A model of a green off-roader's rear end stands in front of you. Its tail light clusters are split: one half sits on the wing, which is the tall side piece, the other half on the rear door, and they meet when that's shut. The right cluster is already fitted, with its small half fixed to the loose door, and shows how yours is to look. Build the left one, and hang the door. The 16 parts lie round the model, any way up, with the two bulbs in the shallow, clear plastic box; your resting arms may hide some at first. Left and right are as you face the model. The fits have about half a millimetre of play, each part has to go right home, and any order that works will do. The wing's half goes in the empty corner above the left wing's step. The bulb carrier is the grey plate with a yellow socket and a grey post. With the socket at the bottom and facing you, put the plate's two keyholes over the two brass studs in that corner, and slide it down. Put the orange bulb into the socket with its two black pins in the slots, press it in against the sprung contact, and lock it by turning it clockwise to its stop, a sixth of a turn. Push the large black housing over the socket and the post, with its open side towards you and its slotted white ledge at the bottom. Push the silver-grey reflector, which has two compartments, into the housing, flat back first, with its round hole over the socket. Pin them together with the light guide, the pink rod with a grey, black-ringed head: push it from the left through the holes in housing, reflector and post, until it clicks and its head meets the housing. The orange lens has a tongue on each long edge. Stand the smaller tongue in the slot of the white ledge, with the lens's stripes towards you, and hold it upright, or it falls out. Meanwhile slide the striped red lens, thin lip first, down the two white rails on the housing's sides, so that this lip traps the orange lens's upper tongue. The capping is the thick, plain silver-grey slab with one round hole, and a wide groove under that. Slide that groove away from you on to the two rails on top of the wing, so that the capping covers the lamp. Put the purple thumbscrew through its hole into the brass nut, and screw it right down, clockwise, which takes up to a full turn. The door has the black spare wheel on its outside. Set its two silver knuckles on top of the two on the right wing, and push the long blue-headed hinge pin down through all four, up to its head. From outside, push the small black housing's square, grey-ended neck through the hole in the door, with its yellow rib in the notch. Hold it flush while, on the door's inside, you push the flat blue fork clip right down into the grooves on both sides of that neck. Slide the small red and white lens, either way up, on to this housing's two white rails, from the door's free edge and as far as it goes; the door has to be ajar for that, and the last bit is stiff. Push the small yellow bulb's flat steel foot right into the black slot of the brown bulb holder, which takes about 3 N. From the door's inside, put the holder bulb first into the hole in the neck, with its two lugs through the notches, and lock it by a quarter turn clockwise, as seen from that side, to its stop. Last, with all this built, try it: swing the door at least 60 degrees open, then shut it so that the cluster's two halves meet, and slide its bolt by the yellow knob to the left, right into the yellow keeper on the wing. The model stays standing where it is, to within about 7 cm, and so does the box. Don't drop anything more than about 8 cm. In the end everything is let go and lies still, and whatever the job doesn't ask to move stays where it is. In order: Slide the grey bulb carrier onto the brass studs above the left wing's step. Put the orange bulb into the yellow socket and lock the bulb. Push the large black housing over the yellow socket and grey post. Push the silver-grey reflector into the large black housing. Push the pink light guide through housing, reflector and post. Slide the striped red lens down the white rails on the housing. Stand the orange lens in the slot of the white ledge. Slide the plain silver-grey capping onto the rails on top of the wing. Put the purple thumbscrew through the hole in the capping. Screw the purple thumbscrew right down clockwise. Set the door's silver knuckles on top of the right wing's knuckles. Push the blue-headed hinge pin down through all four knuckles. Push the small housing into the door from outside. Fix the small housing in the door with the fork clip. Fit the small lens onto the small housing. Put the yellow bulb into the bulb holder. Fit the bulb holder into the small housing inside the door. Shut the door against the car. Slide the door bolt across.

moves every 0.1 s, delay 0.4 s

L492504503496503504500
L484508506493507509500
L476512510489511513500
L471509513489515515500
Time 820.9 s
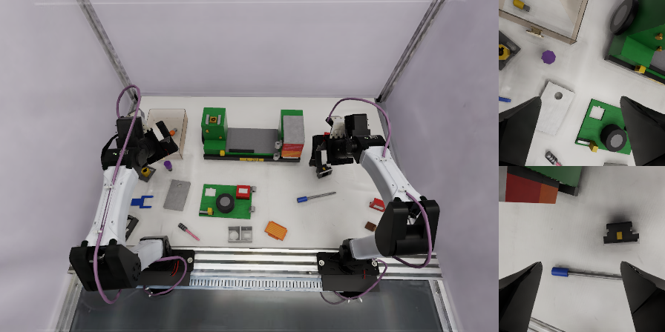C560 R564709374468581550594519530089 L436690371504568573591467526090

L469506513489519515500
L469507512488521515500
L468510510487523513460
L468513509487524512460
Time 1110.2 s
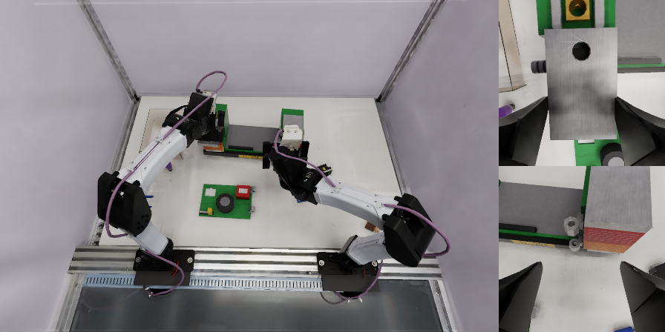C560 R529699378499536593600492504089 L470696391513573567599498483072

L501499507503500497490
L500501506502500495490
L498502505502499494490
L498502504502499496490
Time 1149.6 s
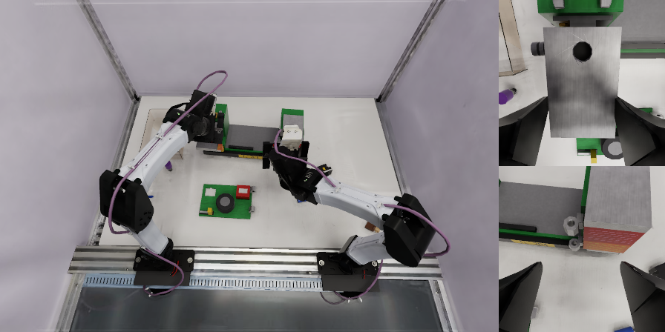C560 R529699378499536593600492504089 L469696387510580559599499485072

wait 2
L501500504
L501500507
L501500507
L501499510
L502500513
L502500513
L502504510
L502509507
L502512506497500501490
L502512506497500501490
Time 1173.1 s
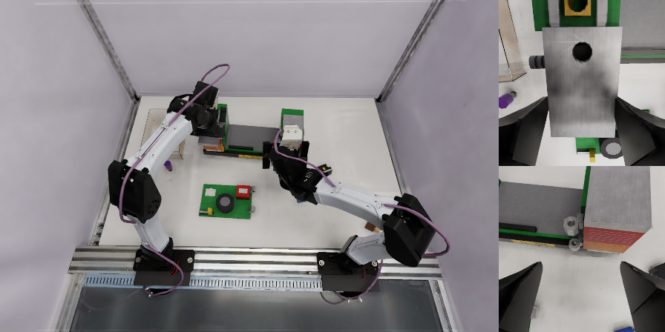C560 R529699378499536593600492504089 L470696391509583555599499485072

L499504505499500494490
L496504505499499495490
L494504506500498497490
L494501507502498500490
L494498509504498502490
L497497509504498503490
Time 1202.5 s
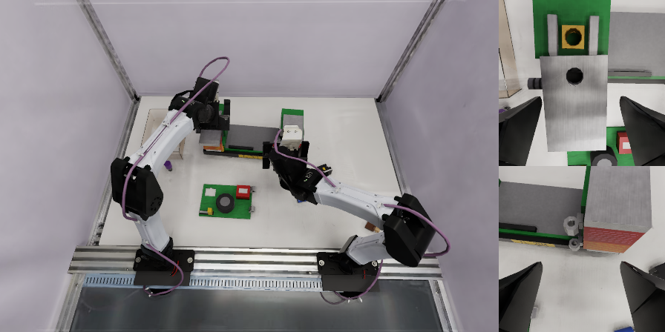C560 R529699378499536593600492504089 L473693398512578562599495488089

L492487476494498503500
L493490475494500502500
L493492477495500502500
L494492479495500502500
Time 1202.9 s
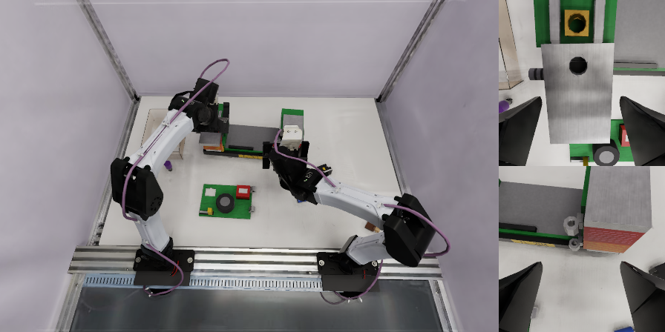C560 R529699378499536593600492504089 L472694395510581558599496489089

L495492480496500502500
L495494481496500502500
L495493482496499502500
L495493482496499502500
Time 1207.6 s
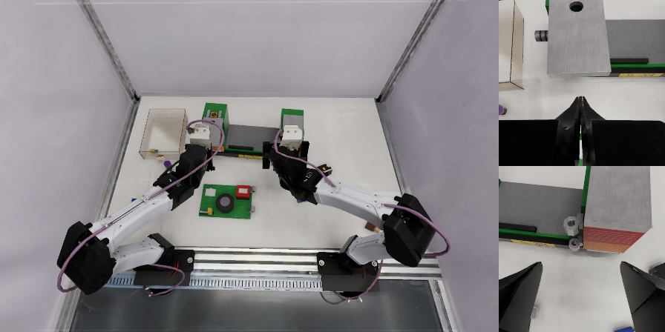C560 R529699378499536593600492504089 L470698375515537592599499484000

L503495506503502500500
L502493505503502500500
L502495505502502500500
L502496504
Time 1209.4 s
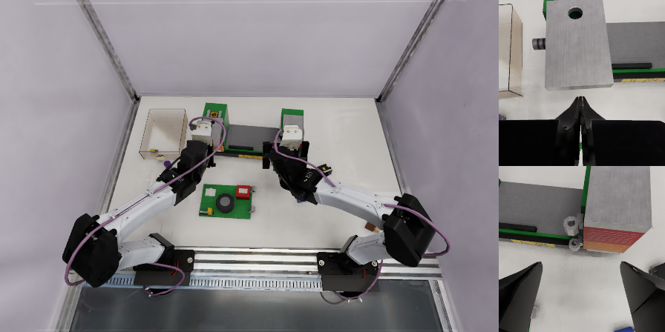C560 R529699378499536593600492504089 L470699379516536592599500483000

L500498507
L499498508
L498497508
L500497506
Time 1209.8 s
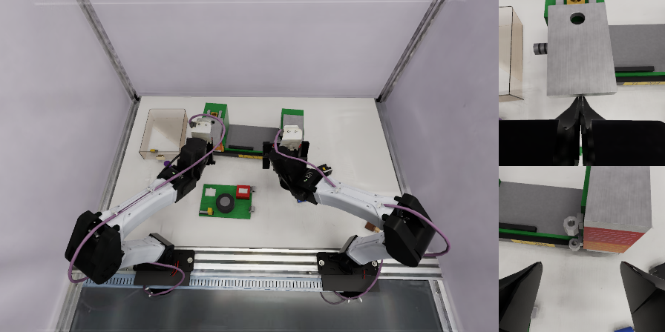C560 R529699378499536593600492504089 L471699381517537591598500481000

L500497503
L501498502
L500498501
L500498501
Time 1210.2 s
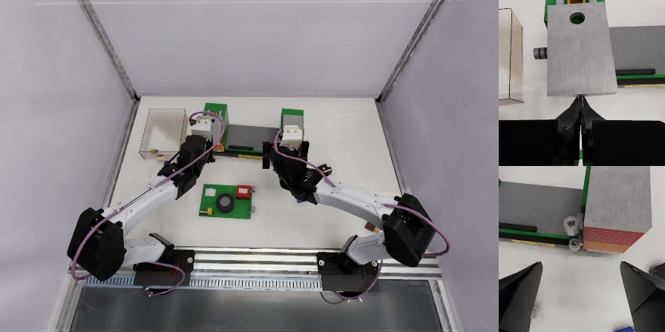C560 R529699378499536593600492504089 L470699383517537591598500482000

hold
hold
hold
hold
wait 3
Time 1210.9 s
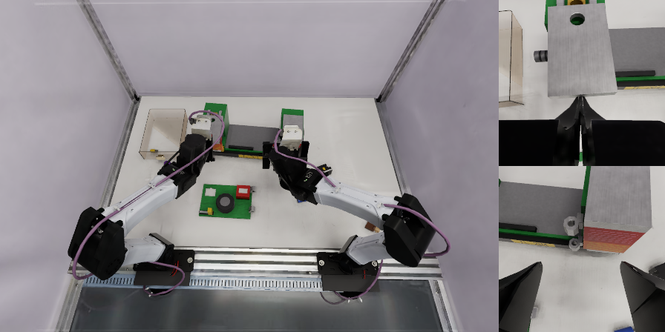C560 R529699378499536593600492504089 L470698383517537592598500482000

L500500504
L500499507500501500500
L500499511
L501499512499502500500
L502500508
L502501507
L502501506499503500500
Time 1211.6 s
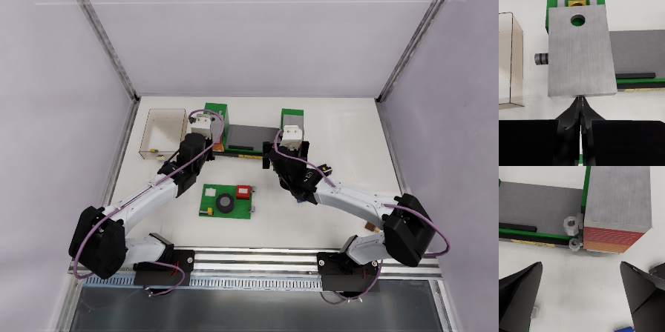C560 R529699378499536593600492504089 L470698385517536592598500482000

L502502506
L502501508
L502501508
L502501507499502501500
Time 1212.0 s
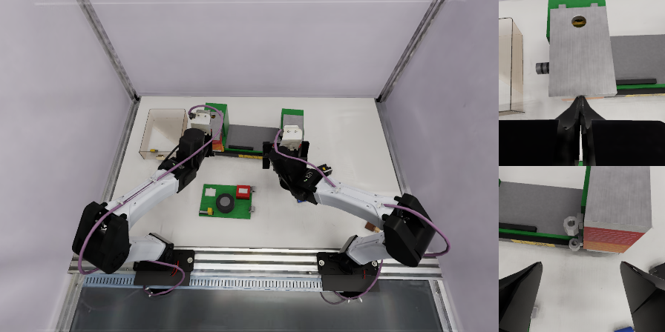C560 R529699378499536593600492504089 L470698388518536591598499481000

L501501505
L501501502
hold
hold
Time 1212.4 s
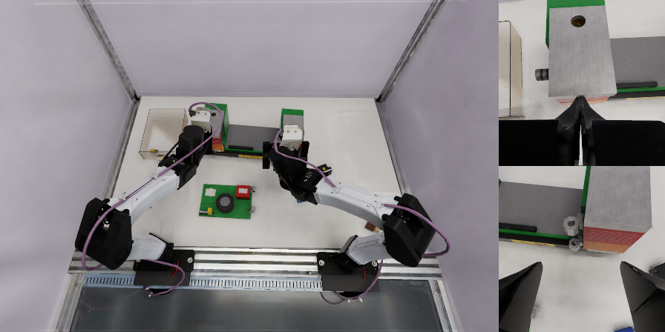C560 R529699378499536593600492504089 L470698390519537591598499480000

L502501500
hold
hold
hold
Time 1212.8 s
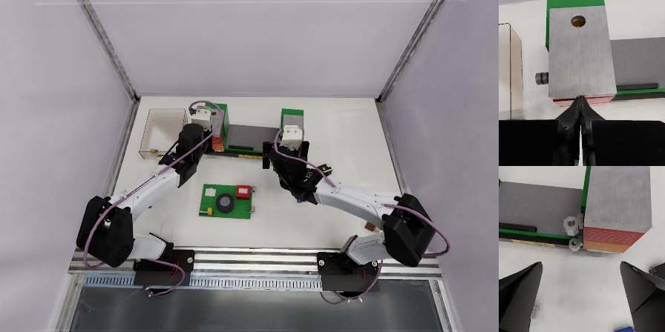C560 R529699378499536593600492504089 L469697391520537591598500479000

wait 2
L501500494
L500500489
L492502483500499500500
L482504478499497501500
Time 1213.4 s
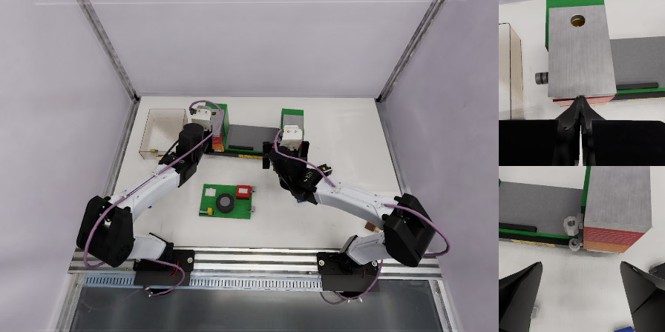C560 R529699378499536593600492504089 L470698391520538591598500479000

L469509475498496501540
L459516475496494502540
L457522479494494503540
L456527479492494504511
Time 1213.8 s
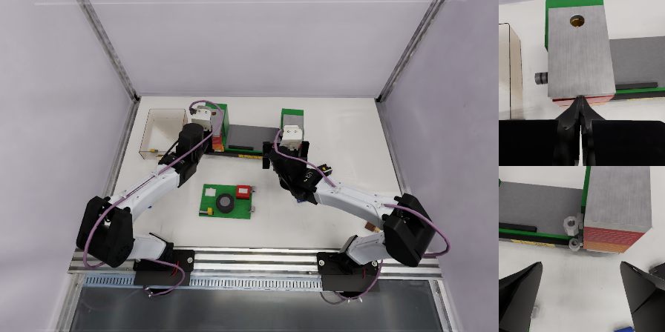C560 R529699378499536593600492504089 L469697390520537591598500478000

L459529478491495503508
L460529477492496503500
L459529475492496502500
L460530474492496502500
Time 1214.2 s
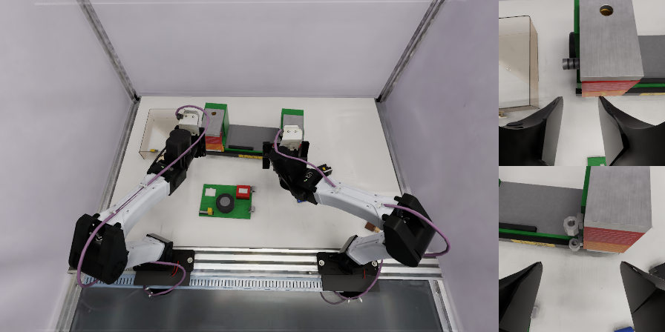C560 R529699378499536593600492504089 L459697386515536592599499484043

L464529475492496501500
L465532474491496501500
L466533473491496500500
L470533473492497500500
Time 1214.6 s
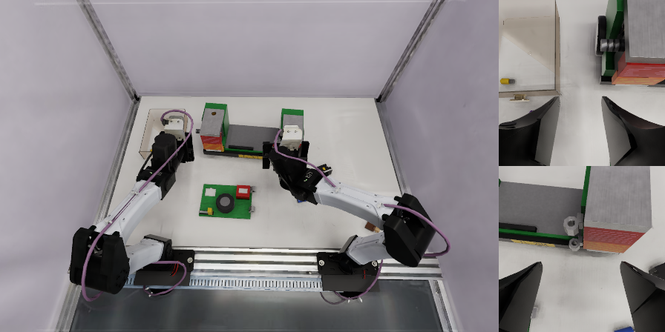C560 R529699378499536593600492504089 L445702383508540591600500491048

L475534476492498500500
L483533480493499500500
L487532484494499500500
L489529486495499499500
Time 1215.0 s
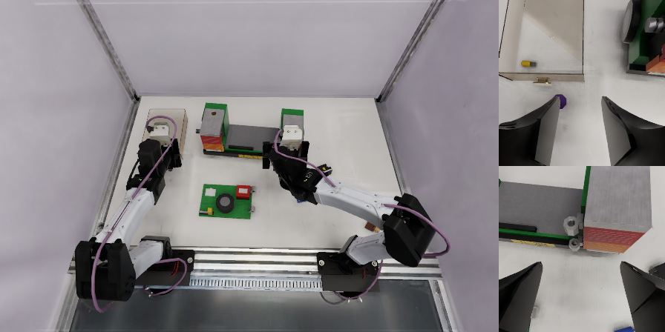C560 R529699378499536593600492504089 L435706379502543590600500498048

L494522490497500500500
L498519494
L501519497
L501520498
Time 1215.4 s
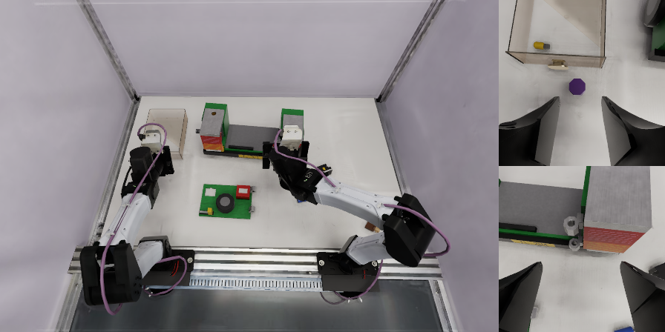C560 R529699378499536593600492504089 L427713374499548588600499501048

L502521498
L502520498
L502519498
L501518497
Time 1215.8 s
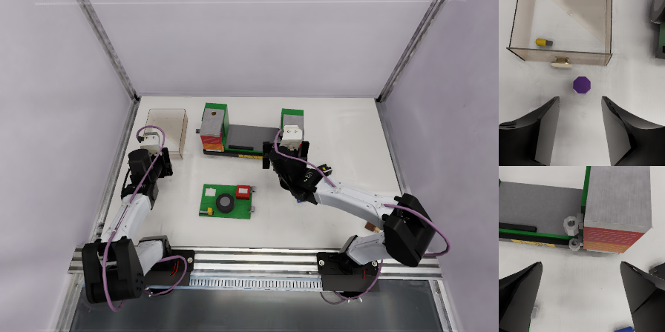C560 R529699378499536593600492504089 L426715375499548588600499501048

L500515495
L501512493
L501512492
L501513491
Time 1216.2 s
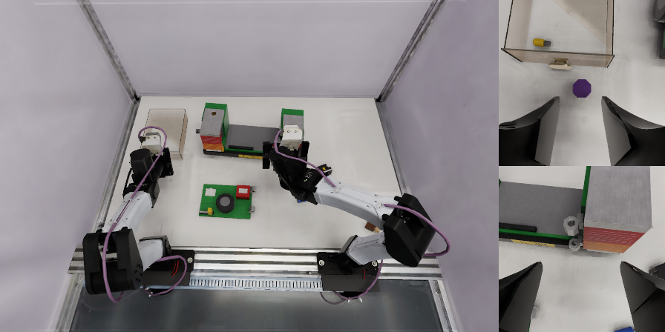C560 R529699378499536593600492504089 L426718377499548588600499501048

L501513491497500500500
L501512491497500500500
L500506495
L500501498
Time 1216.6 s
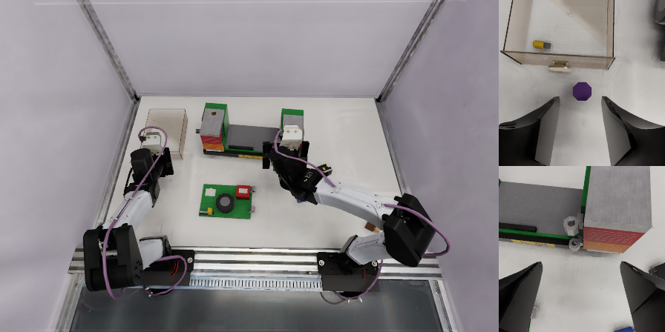C560 R529699378499536593600492504089 L426718377499547588600499501048

hold
L500498500
L500498500
hold
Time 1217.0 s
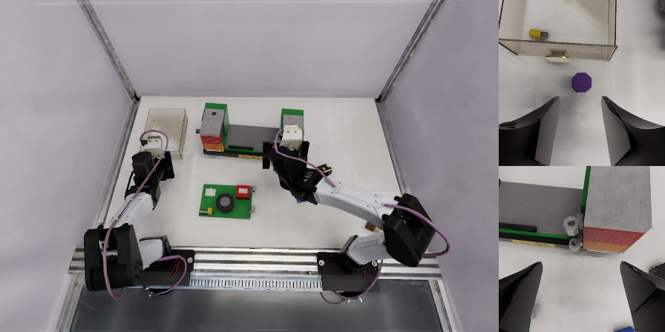C560 R529699378499536593600492504089 L426722375500550587600499501048

hold
hold
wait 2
L500507505
L500513509
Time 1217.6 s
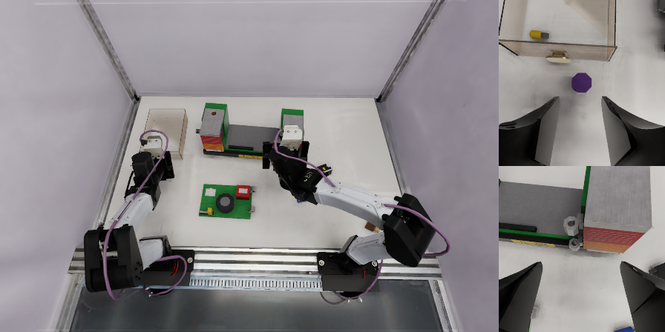C560 R529699378499536593600492504089 L426721375500549587600499501048

L499518513
L499519513
L499514512
L499508511
L499506511
L499507509
L499508508
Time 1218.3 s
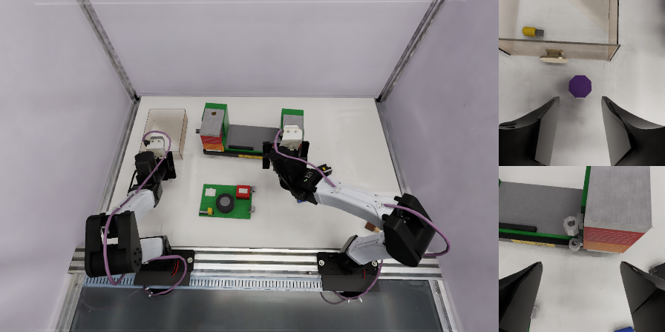C560 R529699378499536593600492504089 L427726378500552586600499501048

L499509508
L499507506
L499505504
L499502503
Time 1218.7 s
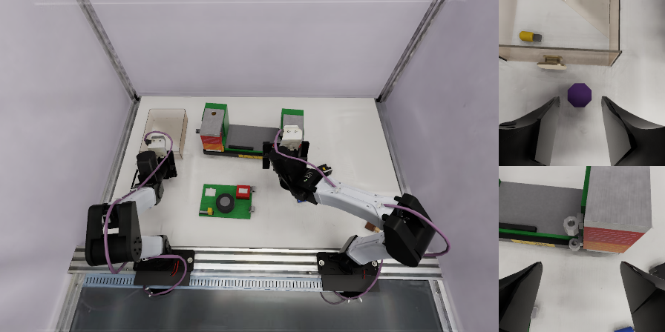C560 R529699378499536593600492504089 L427728380500550586600499500048

L499502502
L499503501
L499503501
L499504500
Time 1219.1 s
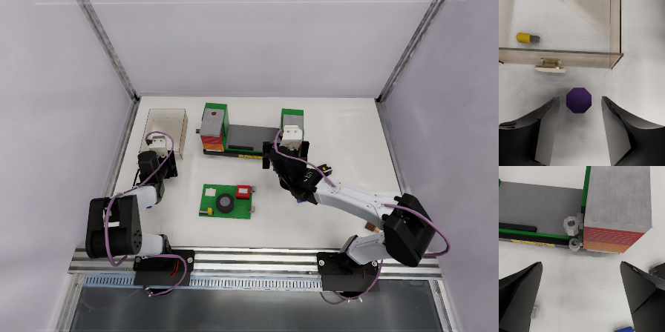C560 R529699378499536593600492504089 L427729382501550587600499500048

L500503500
L500502500
hold
hold
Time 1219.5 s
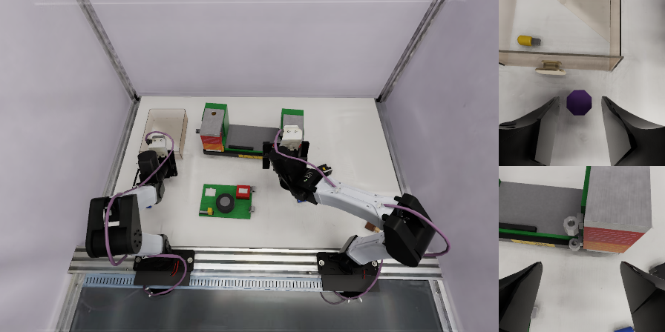C560 R529699378499536593600492504089 L426730382500549587600499500048

L500500500500501499460
L500500500500501499460
L500500500500500499462
L500500500500500499474
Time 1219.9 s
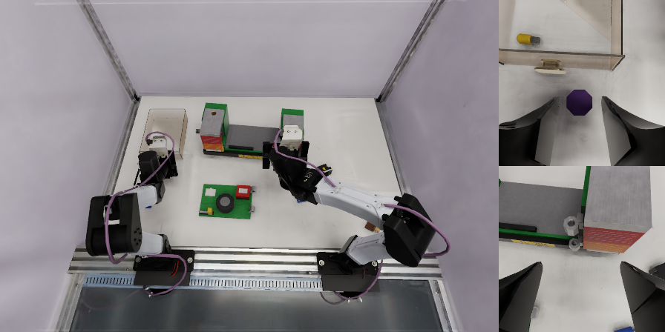C560 R529699378499536593600492504089 L426730382500550587600499500048

L501500500500501499474
L500500500500500499474
hold
hold
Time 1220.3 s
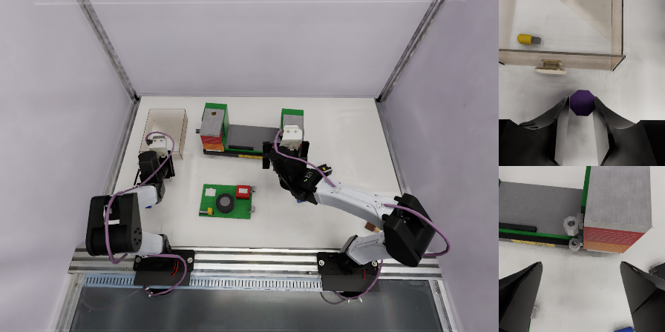C560 R529699378499536593600492504089 L426730382500549587600499501026

hold
hold
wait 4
R498486502 L500496500
R497471504500500501500 L500491500
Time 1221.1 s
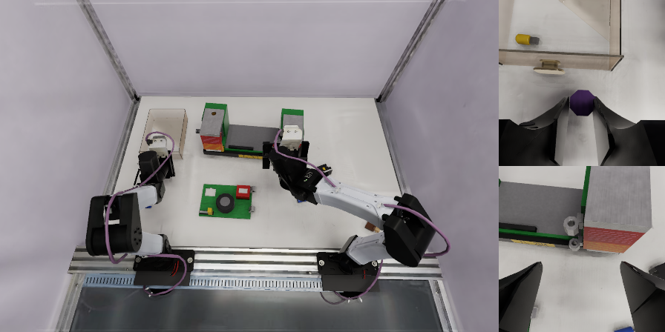C560 R529699378499536593600492504089 L427730382501549587600499500026

R496470504 L500491500
R493462509501499504500 L499484501
R493464510501498505500 L499478502
R493465511500497506500 L499474504
R487460521502496510500 L499462505
R482459529503494513500 L498455505
R477470537505492515500 L501449506
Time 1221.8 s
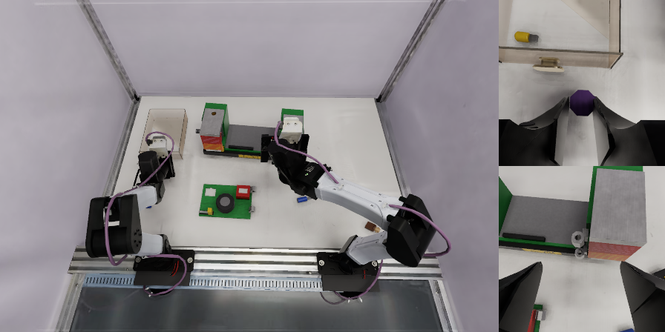C560 R527688380498534594600494504089 L427730381501551586600498500026

R473482541507490517500 L503447506501499500490
R476491533507491515500 L503460504
R477493528508491514500 L505469503498497500490
R480493524508492513500 L507474502497497500490
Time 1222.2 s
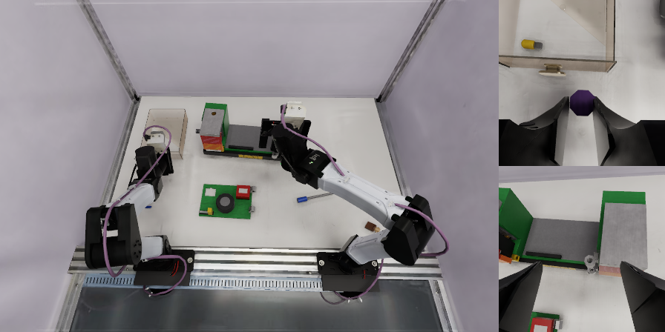C560 R523675388492530595600505506089 L427720382501550587600498500026

R483495524509492513500 L509471504497496501490
R486502524509493512500 L507465507499495501490
R489507520507493510500 L507463508499493501490
R490507516507494509500 L509466507498493501490
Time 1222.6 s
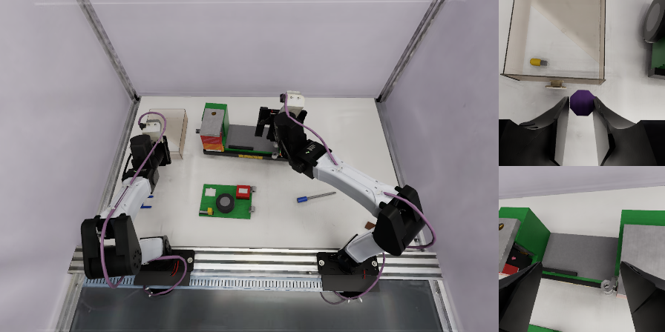C560 R518675396483524596598516513089 L429711384502551586600496499026

R491504514507494508500 L510468507497492501490
R492503513507495508500 L510469507497492501490
R494504512506495507500 L509470507497491502490
R496505510506495507500 L509470507498491502490
